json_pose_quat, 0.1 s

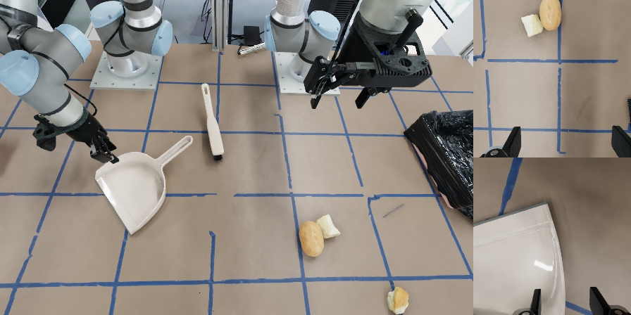R 451 -308 70, 3 22 -98, -91 -39 -12, 49. L 500 239 357, 0 2 -100, 2 -100 -2, 88. Camera 818 18 705, -49 6 -87, 2 100 6
{"right": {"position": [0.451, -0.308, 0.070], "rotation": [0.101, -0.832, 0.543, 0.045], "gripper": 0.049}, "left": {"position": [0.500, 0.239, 0.357], "rotation": [0.010, -1.000, -0.008, 0.001], "gripper": 0.088}}

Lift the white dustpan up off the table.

{"right": {"position": [0.452, -0.301, 0.041], "rotation": [0.099, -0.833, 0.542, 0.047], "gripper": 0.050}}
